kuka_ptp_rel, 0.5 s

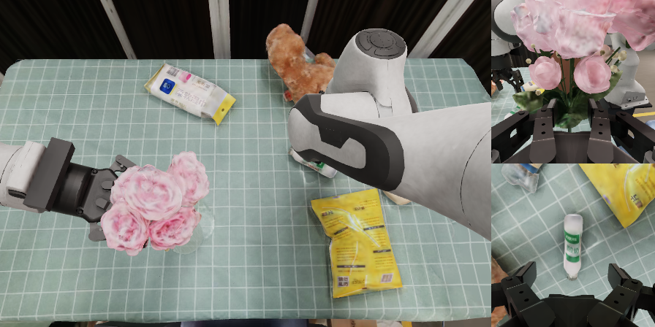R joints 12 6 -2 -136 0 142 80, 495 -170 131, -1 0 -100, -90 44 1, 85. L joints -9 -33 33 -162 -48 94 87, 274 136 312, -10 -95 -30, -100 10 0, 34. Camera 163 0 814, 37 1 -93, 7 -100 2

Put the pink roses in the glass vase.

L: PTP_REL {A1 -2.76, A2 9.30, A3 2.90, A4 -0.51, A5 -1.82, A6 2.64, A7 9.48}
L: GRIP(47.8)
